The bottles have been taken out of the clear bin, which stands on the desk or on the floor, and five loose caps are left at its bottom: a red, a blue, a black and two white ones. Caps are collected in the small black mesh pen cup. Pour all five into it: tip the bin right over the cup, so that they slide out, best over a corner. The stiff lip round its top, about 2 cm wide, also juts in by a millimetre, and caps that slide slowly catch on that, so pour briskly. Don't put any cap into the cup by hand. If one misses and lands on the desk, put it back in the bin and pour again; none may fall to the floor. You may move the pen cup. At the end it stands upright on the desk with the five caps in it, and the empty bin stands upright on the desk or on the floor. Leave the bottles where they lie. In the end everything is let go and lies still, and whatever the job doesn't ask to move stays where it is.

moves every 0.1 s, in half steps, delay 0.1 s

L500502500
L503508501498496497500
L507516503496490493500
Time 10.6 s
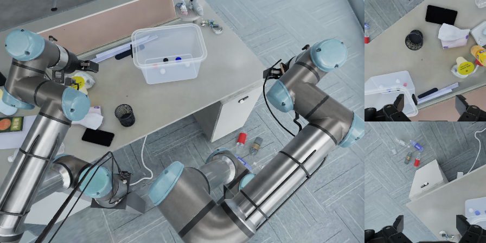C563 R592667380506588548400503508087 L409667393505587549400501509088

L512530504494482490500
L517542508490476485500
L521556511488468481500
L525568510485462476500
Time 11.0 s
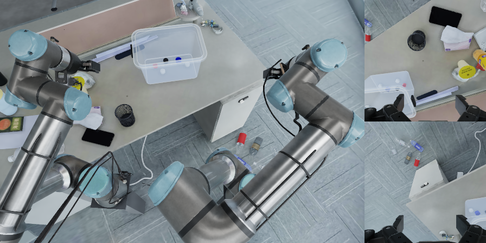C563 R592667380506588548400503508087 L410670393505588547400505503088

L530578510483454473500
L531588509481448469500
L535598507478442469500
L536604506476436465500
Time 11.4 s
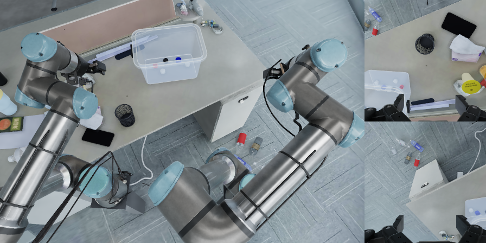C563 R592667380506588548400503508087 L413679394507590543402515484088

L537612503474432466500
L537616498472428466500
L536620494470424467500
L536624489470422467500
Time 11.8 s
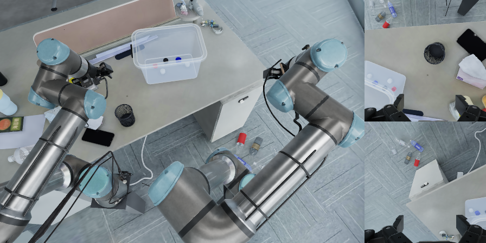C563 R592667380506588548400503508087 L417691395509593535414525456088

L535624485468420468500
L533624482468418471500
L532624475467418473500
L530622472466418476500
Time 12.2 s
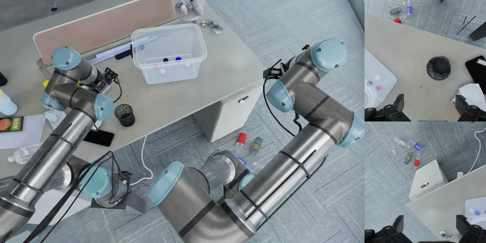C563 R592667380506588548400503508087 L421706394512596526437528428088

L526618470467418478500
L524612466468420480500
L520606464468422482500
L519600462469426484500
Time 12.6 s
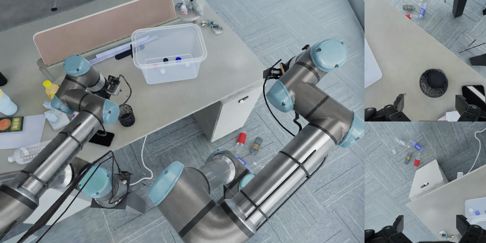C563 R592667380506588548400503508087 L425720390514597518467521408088

L517592463471430487500
L514584463472436489500
L512574467476442491500
L509566469479450492500
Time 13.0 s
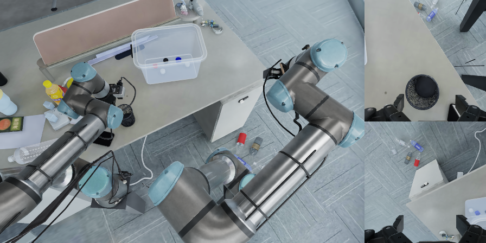C563 R592667380506588548400503508087 L427731386516598510497511401088

L506554472482458494500
L505544478485466495500
L504532483489476497500
L503520489492484498500
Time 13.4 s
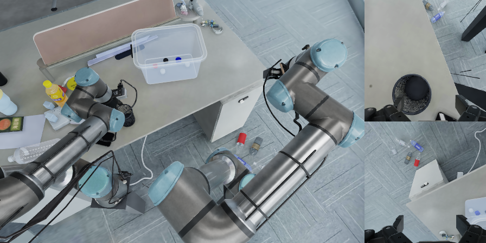C563 R592667380506588548400503508087 L428738383517598505516503401088

L502512492496492500500
L501506494
L501504497
hold
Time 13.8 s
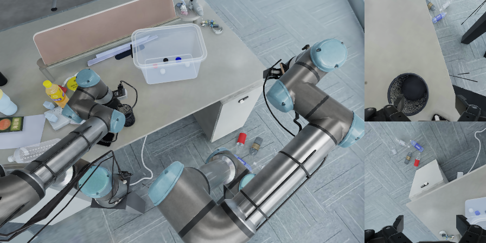C563 R592667380506588548400503508087 L428740382517598504520500402088

hold
hold
hold
L499522503
L500566507
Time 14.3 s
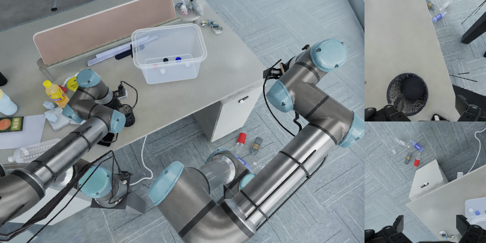C563 R592667380506588548400503508087 L428740381517599503520500402088

L498608508
L497618507
L495594503
L496562500
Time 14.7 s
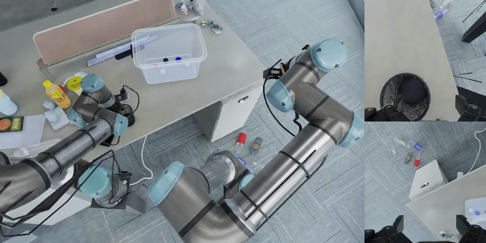C563 R592667380506588548400503508087 L428750382516599503520500402088

L497534499
L498516501
L500506500
hold
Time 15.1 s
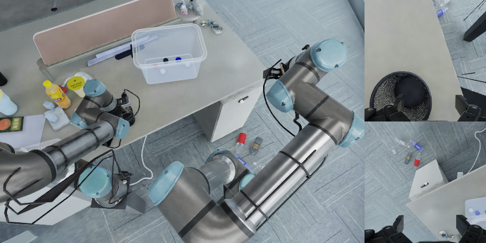C563 R592667380506588548400503508087 L428756382516599503520500402088

hold
hold
hold
hold
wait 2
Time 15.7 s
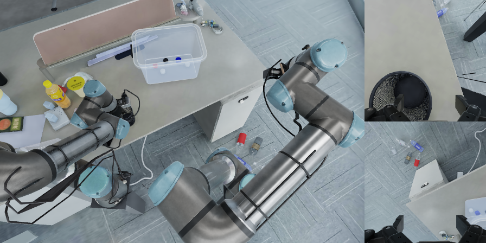C563 R592667380506588548400503508087 L428756382517599503520500402088

hold
hold
hold
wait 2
L500502500500500500460
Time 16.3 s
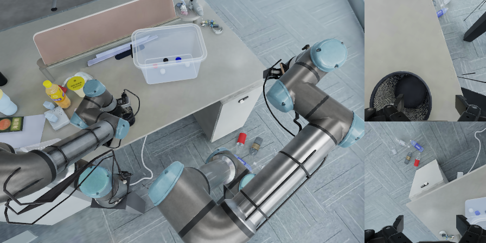C563 R592667380506588548400503508087 L428756382517599503520500402088

L500502500500500500460
L500502500500500500460
L500502500
L500500500500500500460
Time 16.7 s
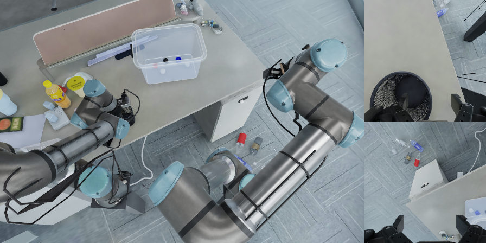C563 R592667380506588548400503508087 L428756382517599504520500402068

L500500500500500500460
L500500500500500500460
L500500500500500500460
L500500500500500500461
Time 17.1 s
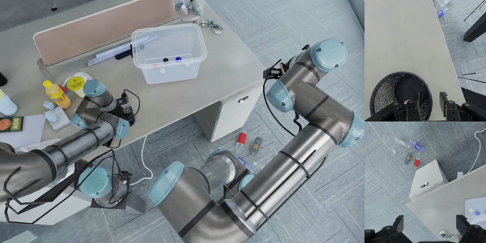C563 R592667380506588548400503508087 L428756382517599504520500402032

L500500500500500500475
L500500500500500500489
L500500500500500500493
L499500498500500500495
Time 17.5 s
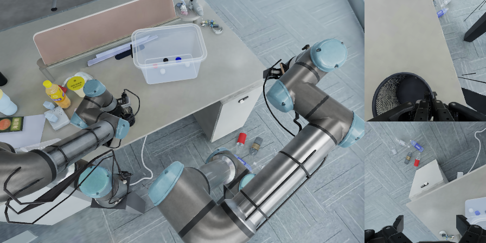C563 R592667380506588548400503508087 L428756382517599504520500402006

L499500498500500500495
L499500498500500500495
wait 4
L499492506
L497482511
L496474519
L496468528
L497468537
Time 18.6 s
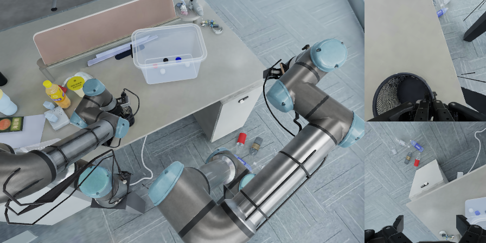C563 R592667380506588548400503508087 L427755383517599503520500402005

L496472543
L494478546
L493484549
L493490549
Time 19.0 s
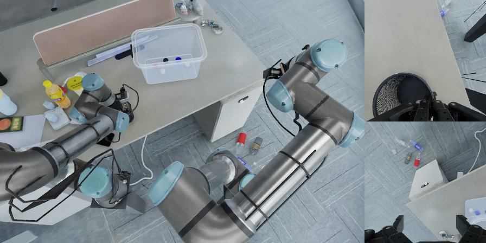C563 R592667380506588548400503508087 L426752387517599503520500402005

L494494551
L494496551
L492496552
L493496554
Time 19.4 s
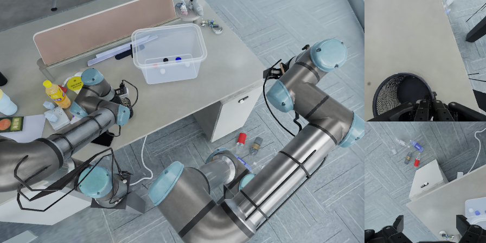C563 R592667380506588548400503508087 L425751392517599503520500402005

L493496554
L493498554
L493498554
L493498554
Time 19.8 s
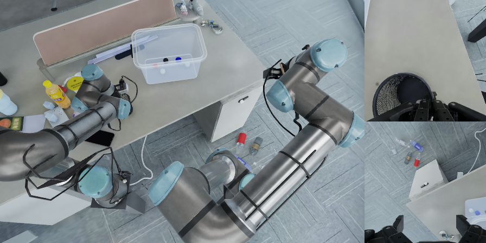C563 R592667380506588548400503508087 L424751398517599503520500402005

L492498552
L495498541
L497498540
L495498538
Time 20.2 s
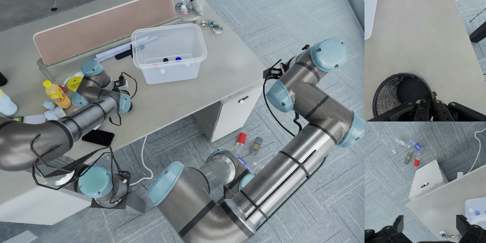C563 R592667380506588548400503508087 L423751403517599503520500402005

L496498535
L495500534
L496502531
L497504530
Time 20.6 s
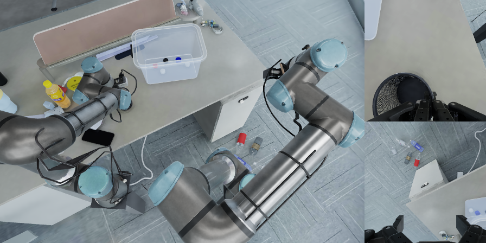C563 R592667380506588548400503508087 L423751407517599503520500402005

L498504527
L498506527
L499506524
L499508522
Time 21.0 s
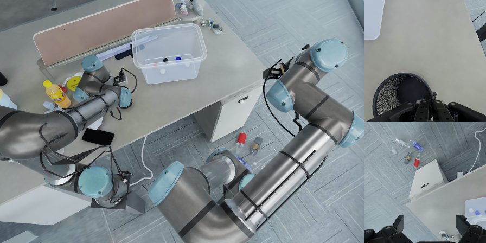C563 R592667380506588548400503508087 L422752410517599503520500402005

L500508519
L499508517
L499506517
L500506514
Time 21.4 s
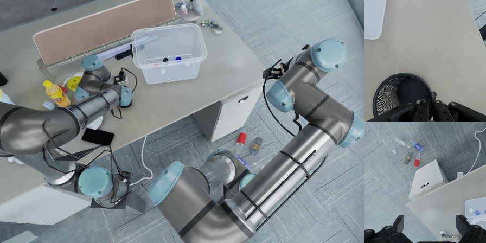C563 R592667380506588548400503508087 L422753411517599503520500402005

L500504514
L500504512
L500504512
L501504509
